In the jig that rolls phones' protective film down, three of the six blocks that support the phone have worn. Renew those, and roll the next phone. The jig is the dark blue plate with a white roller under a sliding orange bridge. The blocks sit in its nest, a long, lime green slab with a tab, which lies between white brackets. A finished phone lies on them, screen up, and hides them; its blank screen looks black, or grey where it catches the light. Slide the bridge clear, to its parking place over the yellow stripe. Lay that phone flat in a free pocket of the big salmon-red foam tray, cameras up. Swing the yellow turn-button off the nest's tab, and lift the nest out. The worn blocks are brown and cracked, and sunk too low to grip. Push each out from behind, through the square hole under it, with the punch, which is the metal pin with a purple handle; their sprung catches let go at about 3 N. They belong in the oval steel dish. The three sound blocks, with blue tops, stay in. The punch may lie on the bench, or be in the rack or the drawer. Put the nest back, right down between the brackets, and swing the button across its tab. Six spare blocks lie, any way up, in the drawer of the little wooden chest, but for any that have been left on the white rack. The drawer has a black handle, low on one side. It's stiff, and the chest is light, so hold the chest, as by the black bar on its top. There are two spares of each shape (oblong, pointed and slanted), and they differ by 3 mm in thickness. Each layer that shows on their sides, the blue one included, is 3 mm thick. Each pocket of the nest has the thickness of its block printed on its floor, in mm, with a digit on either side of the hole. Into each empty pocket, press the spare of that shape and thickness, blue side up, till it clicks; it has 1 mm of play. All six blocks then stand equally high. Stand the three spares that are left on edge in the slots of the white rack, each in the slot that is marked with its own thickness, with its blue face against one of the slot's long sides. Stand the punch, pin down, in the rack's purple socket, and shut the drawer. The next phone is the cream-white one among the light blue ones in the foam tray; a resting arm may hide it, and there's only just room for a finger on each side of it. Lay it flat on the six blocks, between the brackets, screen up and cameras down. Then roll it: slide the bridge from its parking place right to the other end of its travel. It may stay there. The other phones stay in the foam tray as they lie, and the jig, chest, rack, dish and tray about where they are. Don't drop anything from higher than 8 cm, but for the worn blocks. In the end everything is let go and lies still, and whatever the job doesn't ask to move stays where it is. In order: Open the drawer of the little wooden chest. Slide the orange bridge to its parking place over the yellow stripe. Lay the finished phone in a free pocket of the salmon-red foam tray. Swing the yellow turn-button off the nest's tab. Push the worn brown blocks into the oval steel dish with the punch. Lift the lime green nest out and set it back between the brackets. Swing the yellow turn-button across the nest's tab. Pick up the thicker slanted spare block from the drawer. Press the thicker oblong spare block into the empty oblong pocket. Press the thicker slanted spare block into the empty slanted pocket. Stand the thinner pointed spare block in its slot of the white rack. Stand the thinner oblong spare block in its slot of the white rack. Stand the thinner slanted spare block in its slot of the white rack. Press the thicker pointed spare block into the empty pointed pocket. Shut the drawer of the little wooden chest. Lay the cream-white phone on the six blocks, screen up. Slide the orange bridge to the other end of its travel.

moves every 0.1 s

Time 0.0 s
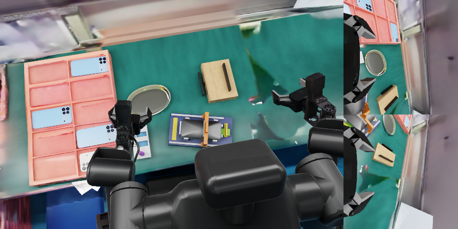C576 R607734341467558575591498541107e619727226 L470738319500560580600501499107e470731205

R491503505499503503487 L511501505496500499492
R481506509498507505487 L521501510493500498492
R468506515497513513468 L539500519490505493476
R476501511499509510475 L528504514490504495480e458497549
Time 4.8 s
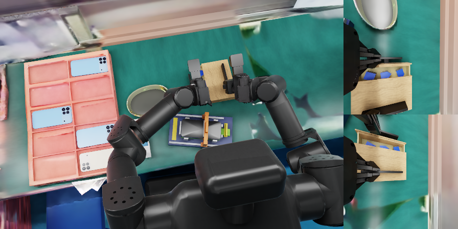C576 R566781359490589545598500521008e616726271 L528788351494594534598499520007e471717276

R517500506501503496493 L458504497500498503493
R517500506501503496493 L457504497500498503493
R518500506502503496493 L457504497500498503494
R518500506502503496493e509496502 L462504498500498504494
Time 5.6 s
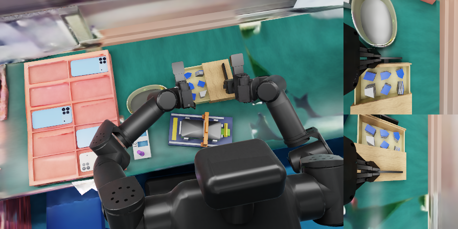C576 R567781360490589545598500521008e618726272 L513789348494594534598499520007e459717272

R522501507502503495493 L484504501500498504494
R520501506501503495493 L484504501500498504494
R520500506501503495493 L484504501500498504494
R520500506501503495493 L484504502500498504494
R520501506501503495493 L484504502500498504494
R520500506501503495493 L484504501500498504494
R519500506501503495493 L484504501500498504494
R519501506502503495493 L484504502500498504494
R519500506502503495493 L484504502500498504494
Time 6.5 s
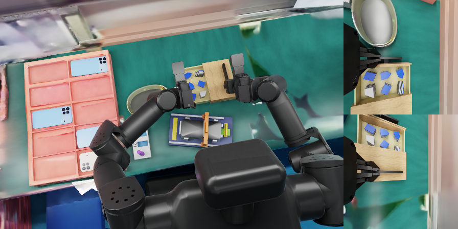C576 R567781360491589545598500521008e618725272 L514789348494594534598499520007e459717272

R510500504501501497493 L492502501500499502494
R501500501499500500493 L501500500500500500494
R501500501499500500514 L500500500500500500514
R502500501500500499507 L499500501500500500508
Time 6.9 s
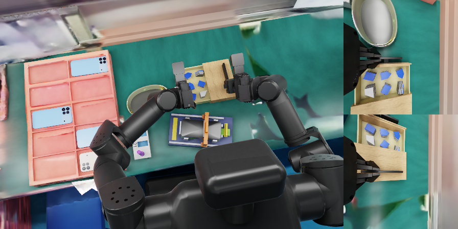C576 R568781360491589545598499521013e618725272 L514789348494594534598499520012e459717272

L499500501500500500505
L499500500
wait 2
R500491500 L499491500
R500481500 L499481500
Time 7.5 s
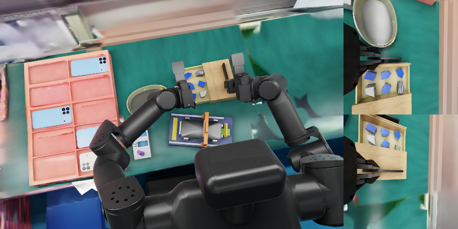C576 R568779359492589545598498521015e618725273 L513786348494594534598499520015e458717271

R494477498500498501500 L493474498
R489479493500495501500 L487471497
R483481476498484502500e520491504 L469469493
R479482461497473503500e534483506 L454466489
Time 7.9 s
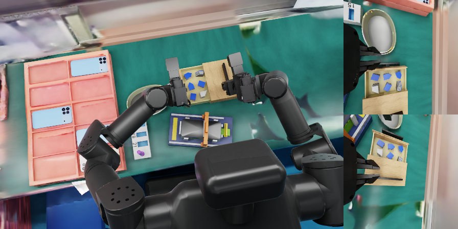C576 R562771352482590540593502538015e622723274 L505774345494594534598499520015e450714269

R485487455499467501500 L453472490
R483488451499466503500 L464477491
R486490450501466504500 L479487494
R486490451503465505500e549457504 L489493498
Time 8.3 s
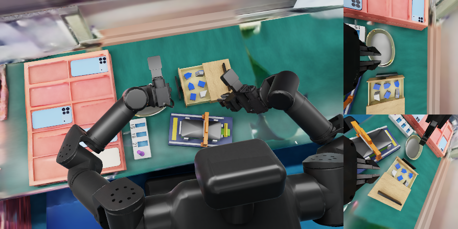C576 R555766332459588525563507578015e639712275 L492766342494594534598499520015e439709264

R486491449505465506500e545455501 L497498498
R487492448506466507500 L498500499e493492502
R487493450505470508500 Le493491503
R488494455505474508500
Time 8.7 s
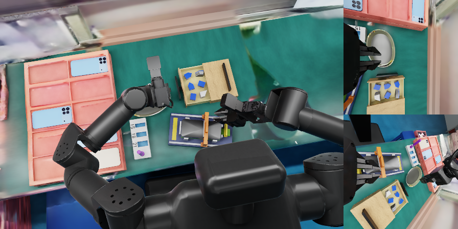C576 R549762313441580510520503598015e653697274 L492766342494594534598499520015e437707264

R492496468504482505500
R495497478502489504500
R497498491501495502500
R500501496 Le497495501
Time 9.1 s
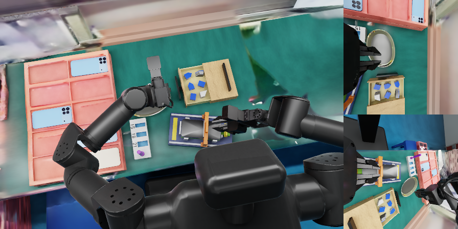C576 R547761306436577504506500600015e656693272 L492766342494594534598499520015e437707265

R499500498 Le497495501
R498499499
hold
hold
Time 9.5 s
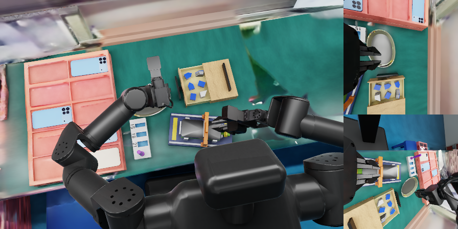C576 R547761306436577504506500600015e656693273 L492766342494594534598499520015e436706265

hold
hold
hold
hold
R500511500
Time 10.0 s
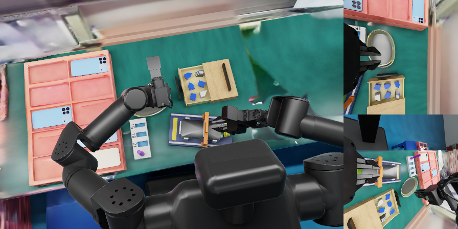C576 R547761306436577504506500600015e655694272 L492766342494594534598499520015e436706265

R499521500
R496525497499500501500
R492522497
R485514498
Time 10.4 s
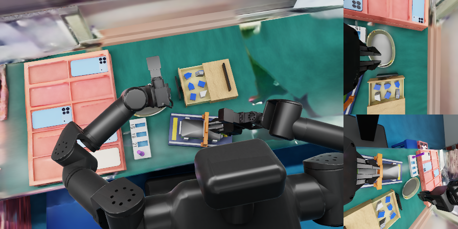C576 R544769306436576504505500600015e652699273 L492766342494594534598499520015e436706265

R477505500
R470501502
R466501502
R464501502
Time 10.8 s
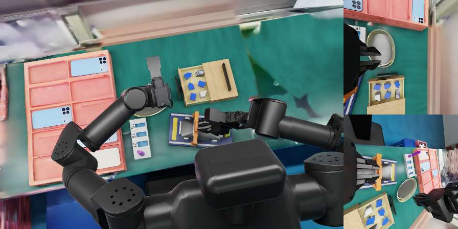C576 R532769306436576503506500600015e643708276 L492766342494594534598499520015e436706265

R464501502e467525508
R464501502e466524506
R464501502
R472501502
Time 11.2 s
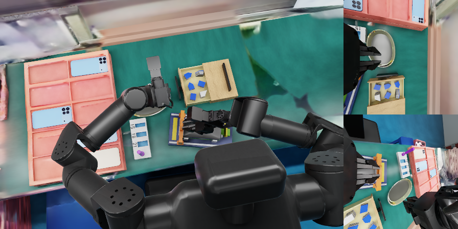C576 R517769307435576503505500600015e630716280 L492766342494594534598499520015e436706265

R479501501
R486501501
R489501501
R494501501
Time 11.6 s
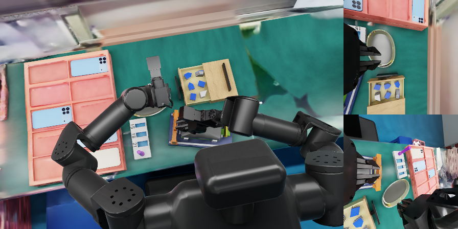C576 R512769307435576503505501600015e624718281 L492766342494594534598499520015e436706265

R498501501
hold
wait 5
R503492500
R506482500
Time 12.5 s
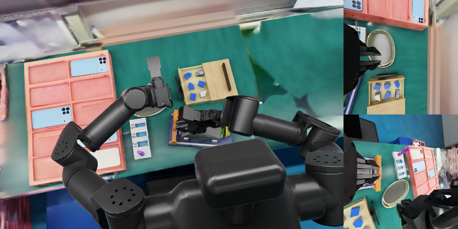C576 R512767306436576502505501600015e624718282 L492766342494594534598499520015e436706265

R508479502501501500507
R509481504501501499507
R513491502500500494525
R517500502500500490521
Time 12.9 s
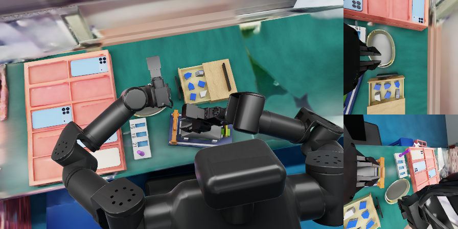C576 R517762307441580503506501600033e624717284 L492766342494594534598499520015e436706265

R521508500500500485533
R526514499500500480523
R529519499499500476535
R532522500499500474524
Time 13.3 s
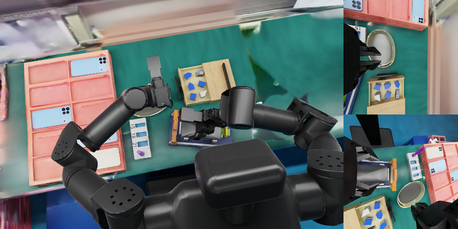C576 R526768304463593500505502600072e617713292 L492766342494594534598499520015e436706265

R541524507500501470527e476449558
R546524508500501467516e469451552
R541519510500501472510e471461539
R532513512501501478500e477472526
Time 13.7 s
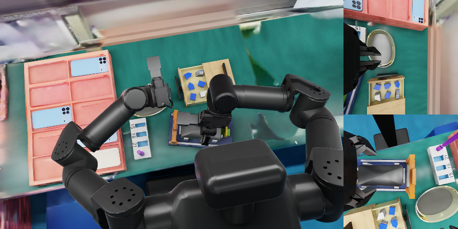C576 R539776304495600499505502600093e609700307 L492766342494594534598499520015e436706265

R514506511502501491500
R503502503
R501501502
R501501502
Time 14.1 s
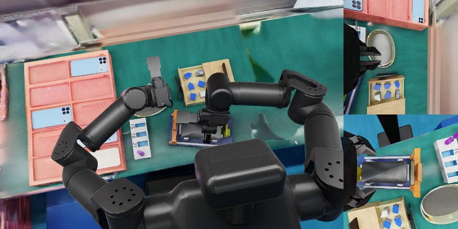C576 R541777306500600500506501600094e607698309 L492766342494594534598499520015e436706265

hold
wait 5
R501507500
R501514500
R502518497
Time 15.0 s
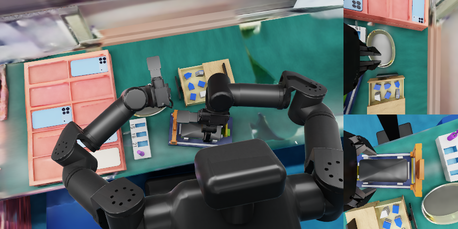C576 R541780307499600501506500600094e607698309 L492766342494594534598499520015e436706265

R501519497e498493505
R501516497e497489508
R503513502
R500507500
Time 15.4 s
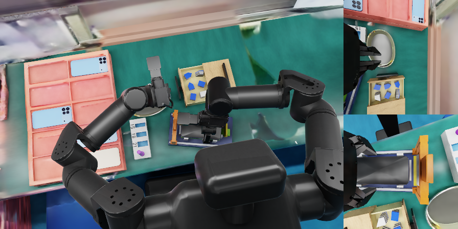C576 R542787307500600500506500600094e607697310 L492766342494594534598499520015e436706265

R499502498
R498500498500500500473
R498500498500500500473
R498500497500499500480e498497502
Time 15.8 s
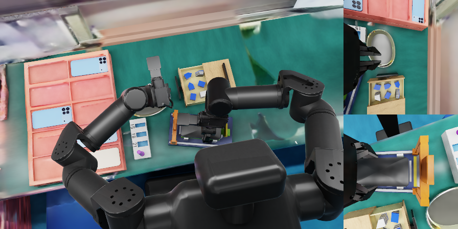C576 R542787306500600500507500600079e606697310 L492766342494594534598499520015e436706265

R499500500501499500488e498496503
R499500500501500500488
R499500500500500500488
hold
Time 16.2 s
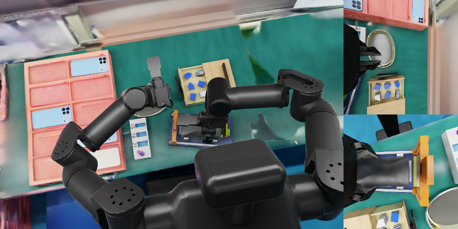C576 R542787306500600500506500600079e606696310 L492766342494594534598499520015e436706265

hold
hold
hold
R499491500 L498495495502504496506
R499483500 L496491490503508492506
